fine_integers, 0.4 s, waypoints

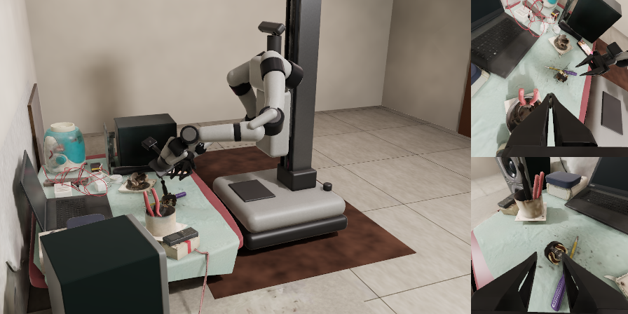R 450 -70 124, 62 61 -49, 68 -73 -4, 42. L 564 130 243, 10 -75 -66, -87 -38 30, 4. Base. Camera 887 1692 873, -35 -87 -34, -93 38 0
45007,-7015,12379,-22529,-8581,-12922,4197,56358,13045,24317,20733,-11674,6533,437,0,0,0

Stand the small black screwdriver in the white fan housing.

44135,-11307,9476,-26184,-5105,-13058,4160,60013,20115,24625,22254,-13399,6716,0,0,0,-6
